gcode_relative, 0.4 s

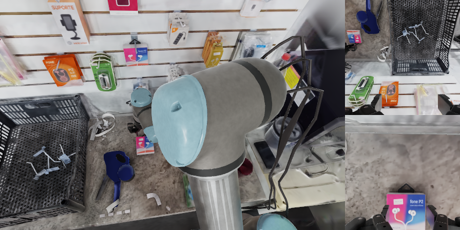R 492 -7 95, 5 0 -100, 0 -100 0, 62. L 380 363 623, 49 1 -87, 0 100 0, 88. Camera 59 -2 930, 52 -16 -84, -16 -98 9

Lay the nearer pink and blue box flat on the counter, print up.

T1 G91 G1 X-5.0 Y0.2 Z4.3 A0.0 B0.0 C0.0 S62.4
